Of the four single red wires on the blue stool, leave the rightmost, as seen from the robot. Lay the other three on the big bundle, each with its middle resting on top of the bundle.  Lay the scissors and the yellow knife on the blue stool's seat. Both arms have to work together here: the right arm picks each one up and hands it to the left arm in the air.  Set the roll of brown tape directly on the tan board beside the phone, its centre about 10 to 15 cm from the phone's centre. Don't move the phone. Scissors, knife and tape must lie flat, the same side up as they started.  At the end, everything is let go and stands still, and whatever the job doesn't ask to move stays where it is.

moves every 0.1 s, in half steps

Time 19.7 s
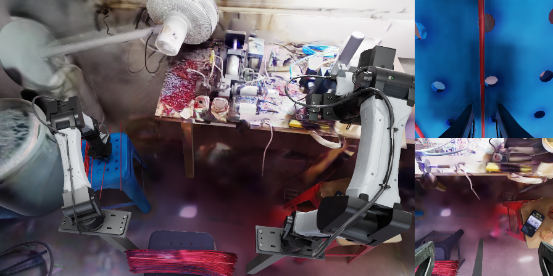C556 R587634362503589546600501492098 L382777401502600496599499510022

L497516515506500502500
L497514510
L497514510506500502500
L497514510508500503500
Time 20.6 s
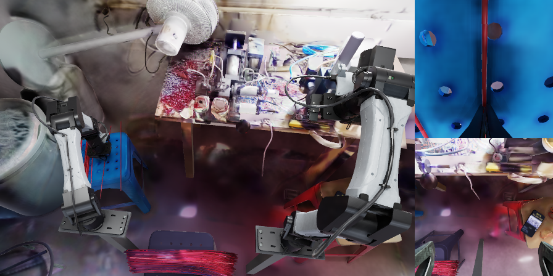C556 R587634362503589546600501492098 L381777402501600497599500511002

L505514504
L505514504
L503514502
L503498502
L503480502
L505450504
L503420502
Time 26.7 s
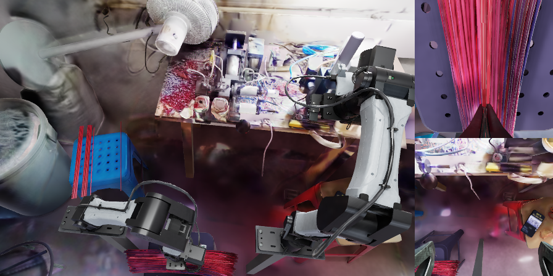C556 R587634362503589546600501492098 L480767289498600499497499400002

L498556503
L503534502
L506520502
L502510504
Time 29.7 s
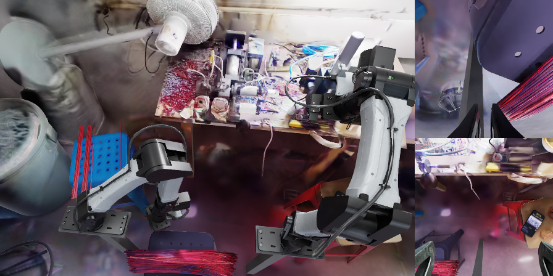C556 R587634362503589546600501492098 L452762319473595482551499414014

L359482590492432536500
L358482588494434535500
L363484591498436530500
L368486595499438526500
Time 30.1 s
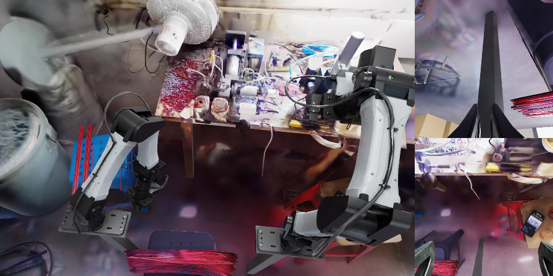C556 R587634362503589546600501492098 L432761337472591469584507446014

L367486596500442520500
L366486594501446516500
L368488587503454510500
L374490587506458505500
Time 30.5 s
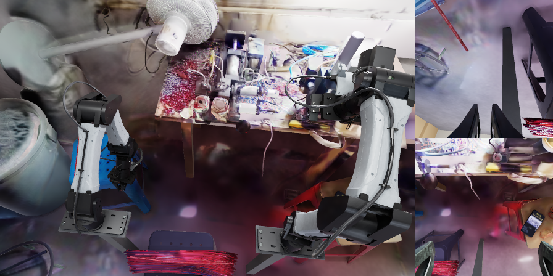C556 R587634362503589546600501492098 L412761357480592467597514480014

L379492586508462499500
L384494586511466495500
L387496589516470492500
L391498589518472488500
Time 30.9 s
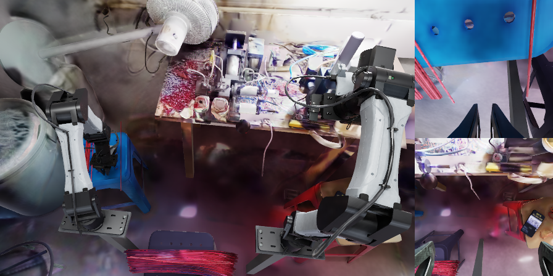C556 R587634362503589546600501492098 L391761376487596476599514503014

L397500589523476485500
L400502591526478481500
L416500580524484483500
L429500572524488483500
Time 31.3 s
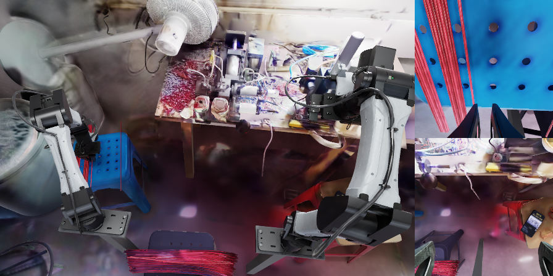C556 R587634362503589546600501492098 L372761393494599490598508518014

L453500552519494487500
L466502540515496486500
L486502519508498489500
L496502509503498492500
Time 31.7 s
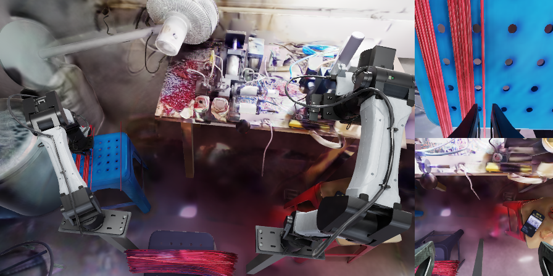C556 R587634362503589546600501492098 L366761399498600498598502521014

hold
hold
hold
hold
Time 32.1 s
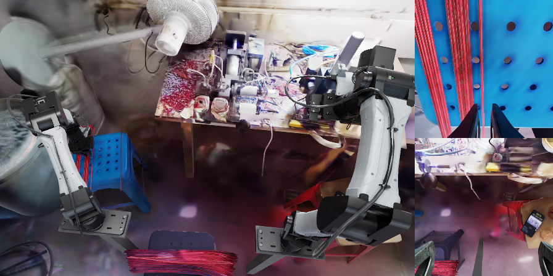C556 R587634362503589546600501492098 L367761399499600498598501521014

hold
hold
hold
hold
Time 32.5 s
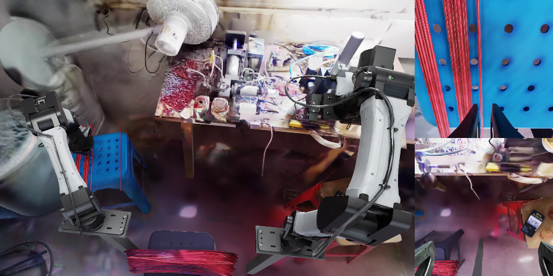C556 R587634362503589546600501492098 L367761399500600498598500521014

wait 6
L500520500
L499540502501500498500
L499564502
L500578503
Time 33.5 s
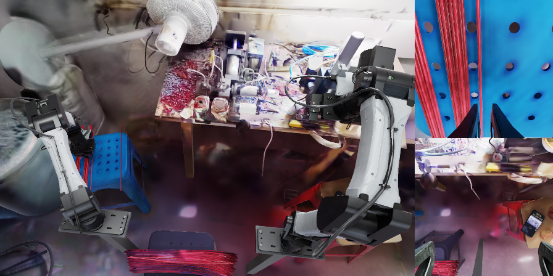C556 R587634362503589546600501492098 L367768398501600497598499522014

L498566506
L497548510506500502500
L495530514508500503500
L493524517508500503500
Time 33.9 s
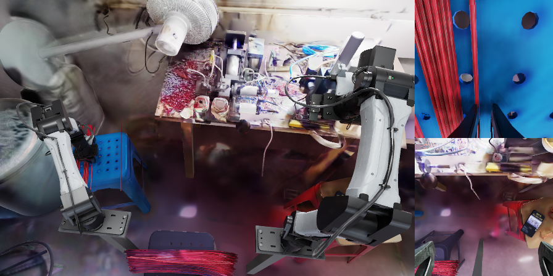C556 R587634362503589546600501492098 L368776397502600495598499522014

L494520515508502503500
L494520515508502503500
L494520515509502504500
L500514507
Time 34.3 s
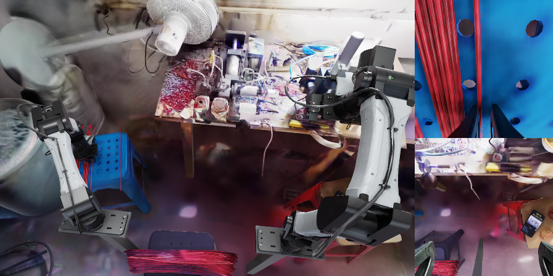C556 R587634362503589546600501492098 L367777398502600496598499522013

L501514508
L500514507
L500514507506502502487
L500514507506502502487
L505514506
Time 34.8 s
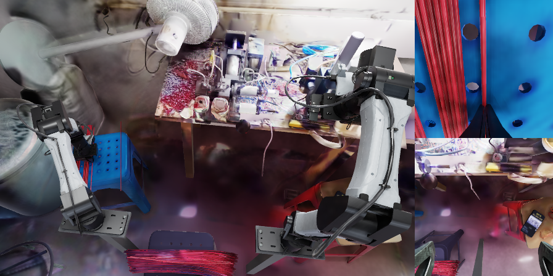C556 R587634362503589546600501492098 L366777399501600497598500522002

L505514504
L505514504
L505514504
L505498504
L505480504
L503450502
L503420502
L504396505
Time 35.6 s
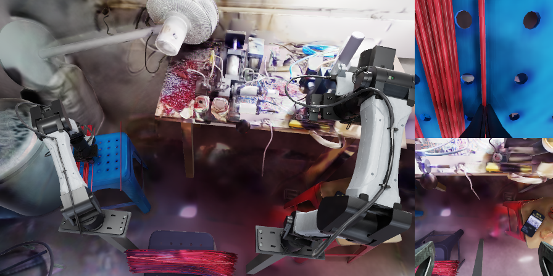C556 R587634362503589546600501492098 L368775397502600498598499521002

L496374516
L490376525
L493390517
L498422503
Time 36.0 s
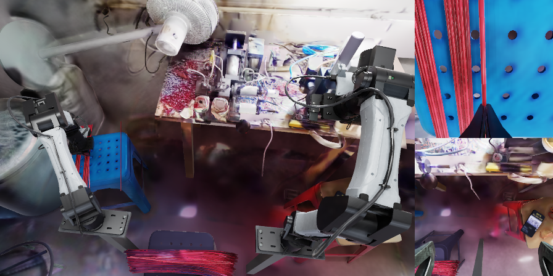C556 R587634362503589546600501492098 L366763400500600502598499521002

L506446492494500498499
L506456492494500498499
L504456495
L501456498
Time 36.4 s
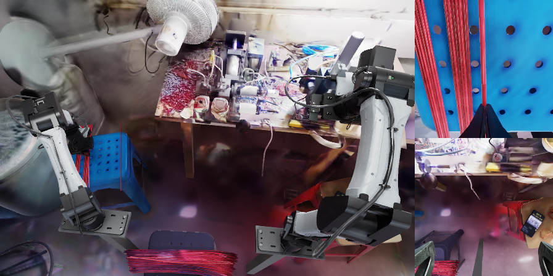C556 R587634362503589546600501492098 L367762399501600500598499521002

L500456500
L499460502
L495466506
L498482503
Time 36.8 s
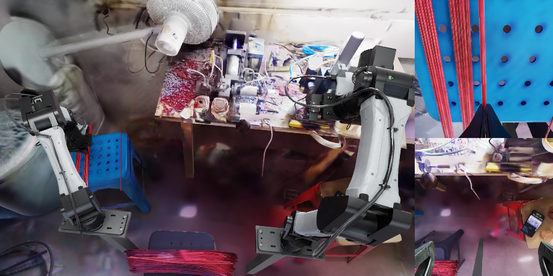C556 R587634362503589546600501492098 L366757400501600500598499521002

L500496497
L502504494
L501506496
L498504499
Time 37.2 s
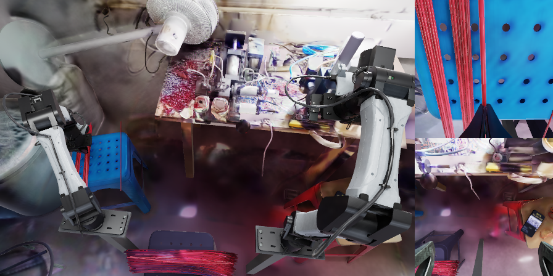C556 R587634362503589546600501492098 L367757399502600499598499521002

L497504500
L499504502
L499504502
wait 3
R513516499496508502500 L518502488500496500499
R526534499492516504500 L536502477497494500499
R548566498485532507500 L572496451496488499499
R568590497481546509500 L596484446496484502499
